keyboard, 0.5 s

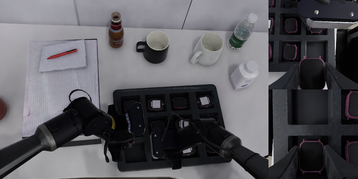R 131 887 200, -38 92 -1, -8 -2 100, 38. L 21 775 204, 41 91 3, 11 -1 -99, 38. Camera 933, 5 91 41, 100 -6 0

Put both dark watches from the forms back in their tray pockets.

R> x11 L> d2 f1 s1 x10
